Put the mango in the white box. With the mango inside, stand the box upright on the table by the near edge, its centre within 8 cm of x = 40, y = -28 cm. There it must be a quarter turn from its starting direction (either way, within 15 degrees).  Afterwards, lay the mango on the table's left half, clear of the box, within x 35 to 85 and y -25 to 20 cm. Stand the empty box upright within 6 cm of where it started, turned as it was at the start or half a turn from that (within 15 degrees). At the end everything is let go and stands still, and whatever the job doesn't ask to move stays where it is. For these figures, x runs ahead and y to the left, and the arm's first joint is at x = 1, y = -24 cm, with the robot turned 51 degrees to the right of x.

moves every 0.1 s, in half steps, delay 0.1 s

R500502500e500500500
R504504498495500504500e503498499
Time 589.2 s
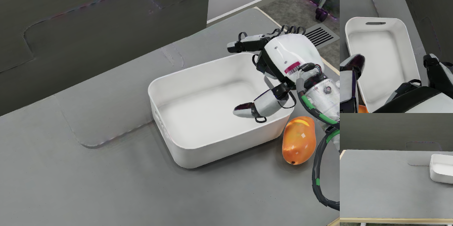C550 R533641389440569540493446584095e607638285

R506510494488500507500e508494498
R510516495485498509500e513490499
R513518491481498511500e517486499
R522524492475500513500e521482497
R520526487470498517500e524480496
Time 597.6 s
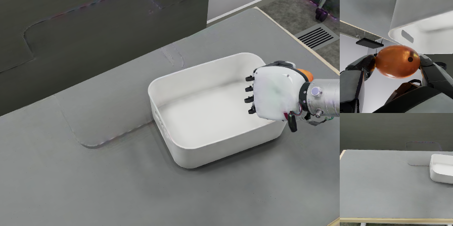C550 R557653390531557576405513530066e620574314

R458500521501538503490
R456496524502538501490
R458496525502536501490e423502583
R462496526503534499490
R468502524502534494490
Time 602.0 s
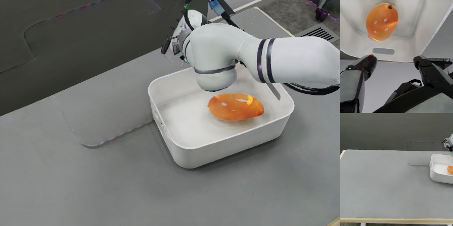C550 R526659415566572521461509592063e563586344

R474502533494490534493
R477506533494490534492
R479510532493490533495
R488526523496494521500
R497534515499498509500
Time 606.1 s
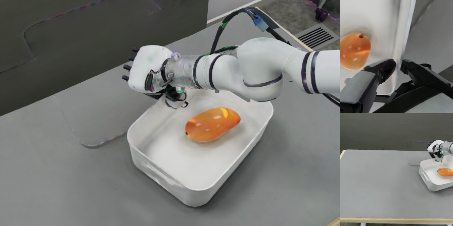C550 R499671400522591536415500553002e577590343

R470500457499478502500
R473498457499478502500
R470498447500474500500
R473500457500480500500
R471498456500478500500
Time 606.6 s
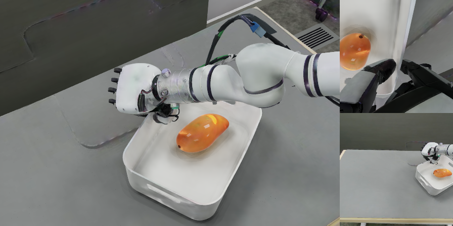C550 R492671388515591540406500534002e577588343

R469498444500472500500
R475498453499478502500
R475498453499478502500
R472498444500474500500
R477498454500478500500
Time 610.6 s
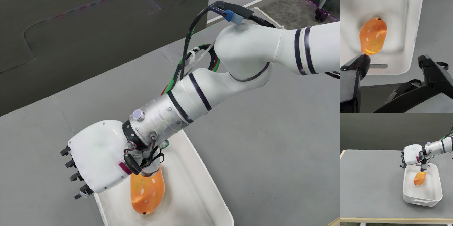C550 R478656344485593535408499461079e572575343

hold
hold
hold
hold
R520508520494512498508
R538518544488524497507
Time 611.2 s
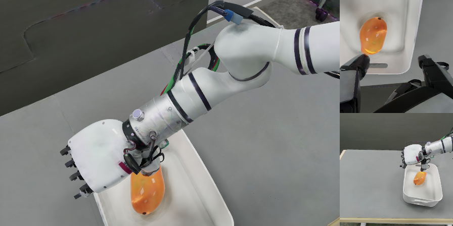C550 R478656345485593534408499462081e572575343

R549528557487532494510
R549530557487532494509
R529518536492520497508
R520536525497512498508
R515558517496510500507
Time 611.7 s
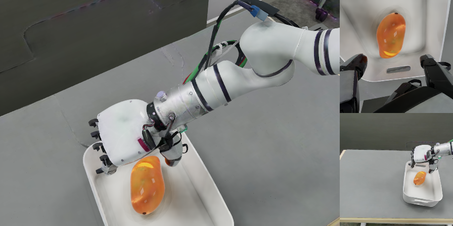C550 R487661355494596528402499482087e578579342

R521562518495512497506
R514564511497508498505
R504570505
R506570499
R504548498
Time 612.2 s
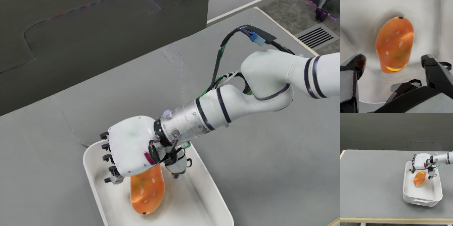C550 R489677358496596526401499487090e576587343

R500530500
R500514500498500499460
R502504501498500499460
R502500501500500500460
R502500501502500501460
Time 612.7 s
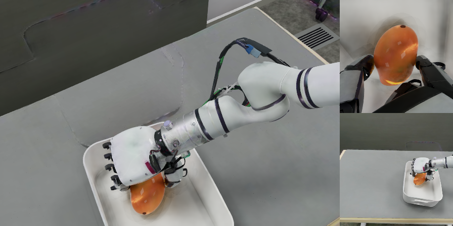C550 R490683358496597525401500487062e574591343

R500500500500500500460
R501500503500502500460
R501500503503500499460
R500454500
R500408500
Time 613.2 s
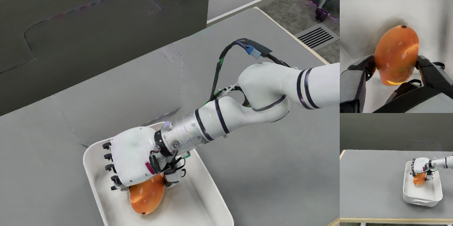C550 R490682357497597525401501487059e574590343

R491380503
R491380503
R463398488
R434412474
R455452478
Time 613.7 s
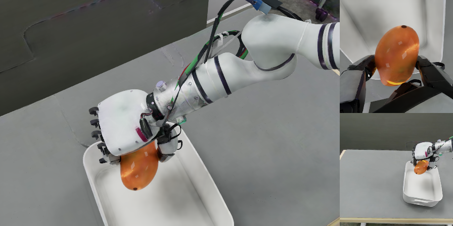C550 R486656356497597525401500488059e578575342

R486484496
R502502504
hold
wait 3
R473504487
R445508474
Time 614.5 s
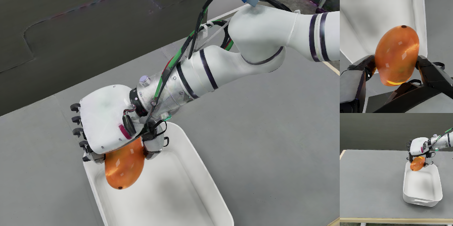C550 R481652354497596526401500487059e574572342

R433510464
R456508476
R455508478
R442510475
R432510466
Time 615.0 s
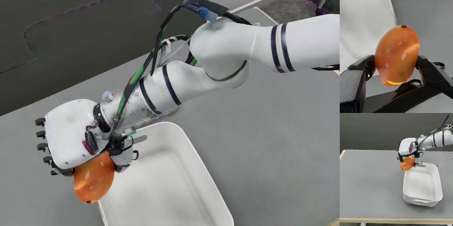C550 R468654348497596527401500487059e563572342

R455508478
R455506478
R442508475
R432510466
R455508478
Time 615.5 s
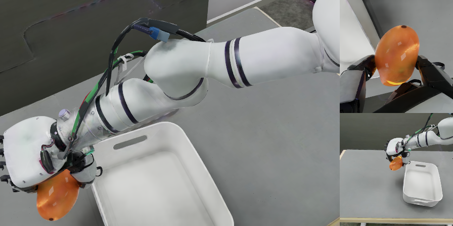C550 R453656341497596526401500487059e549574340

R456510479
R444514476
R433516467
R455512478
R468530484
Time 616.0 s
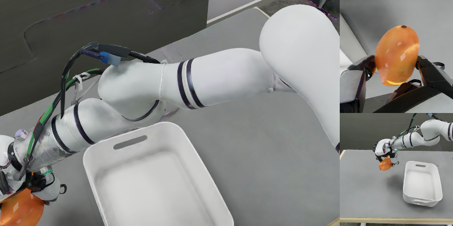C550 R440659335497596527401500487059e536578335

R469552485
R466566478
R479542484
R494546491
R497560498
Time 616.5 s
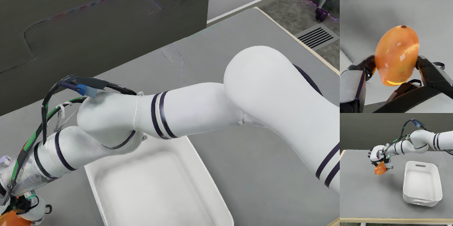C550 R433670332496596527401500487059e529588331

R502578494
R502552494
R502532497
R498520499
R500516496497500501532
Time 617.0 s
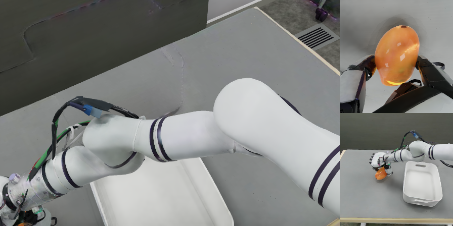C550 R433682332497596527401500487059e528598329

R500506496497500501532
R500500496497500501527
R499500497498500499516
R499500497498500499510
R500500500500500500507
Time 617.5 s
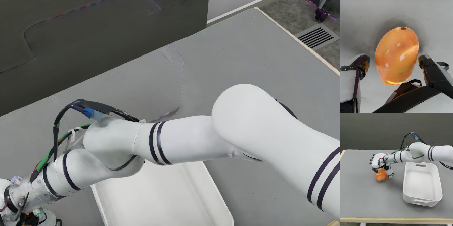C550 R433683332497597526401500487080e528600328

R501500498500500500505
hold
hold
hold
R501460503
R502420501
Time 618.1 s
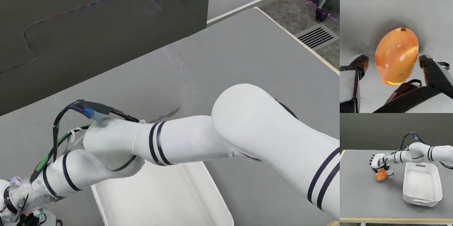C550 R434682331497597525401500487082e529598329

R522408507502492501496
R550422508500484500500
R572438510497478498488
R579442510497476498489
R582446512495476497483
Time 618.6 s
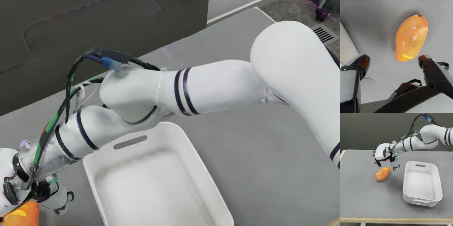C550 R444663333495597523403500477077e537582336

R582446512494476498487
R550468508498486499492
R516490501
R503502495
R503504499
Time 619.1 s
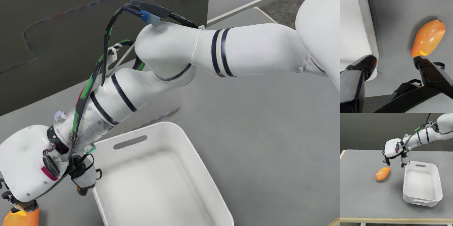C550 R456654335493598520406500465063e547576339

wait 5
R528510504497492501494
R557520508496484500494
R554520509495486497500
R548522507496486500494
R552528507496486500495
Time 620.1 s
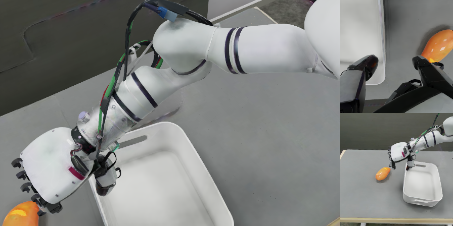C550 R465658336492598518410500456057e551578341

R551528506495490497500
R525530502497494498500
R509534501
R504534498
R502524497
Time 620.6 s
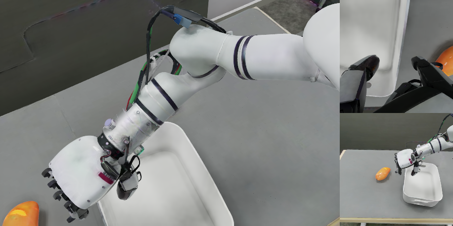C550 R473666338492598516413501450054e553584342

R501520498
R499516497499498502500
R499512497
R498510496
R498512496
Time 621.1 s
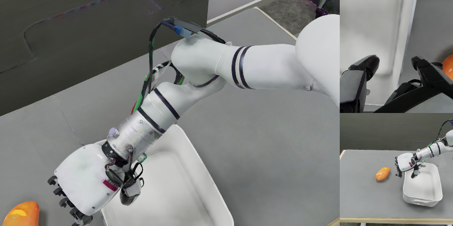C550 R473671338492598516414501449054e552587342

R498514496
R498508496
R498500496497500501460
R497496498497500501460
R497498498499500502461
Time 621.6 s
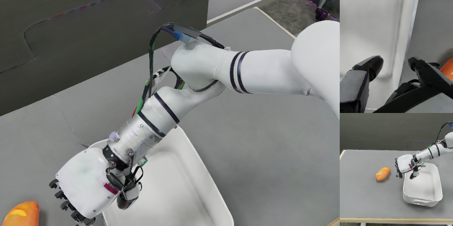C550 R473673338492598515414501449033e551589342

R497498498499500502477
R498498496497500501492
hold
hold
hold
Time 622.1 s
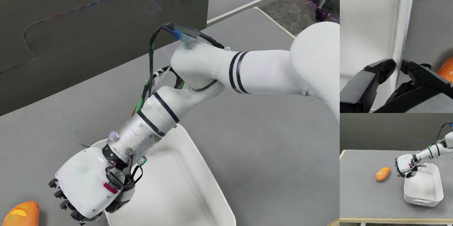C550 R473673338491599515414500449002e551589342

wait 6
R502492508500504500500
R503486514500508500500
R508488536503516499500
R511492553503524499500
R516498567503530499500
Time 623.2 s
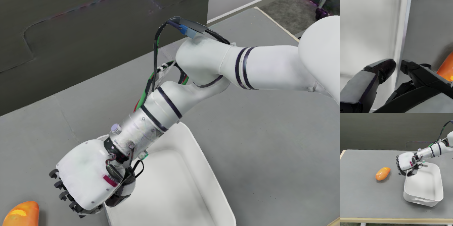C550 R474671341492599515410500456002e554588342

R517500573502534501500
R522502576503534499500
R524500577501534498500
R515498547501520498500
R518500550503520499500
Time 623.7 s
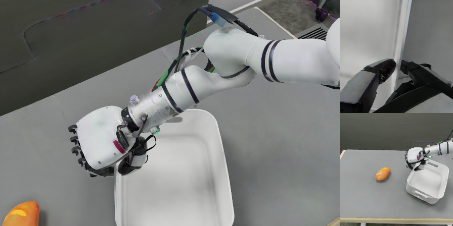C550 R478670357497599516402500482002e562587344

R522500562502528501500
R519502552503522499500
R519502548501522498500
R524502558501528498500
R522500550503522499500
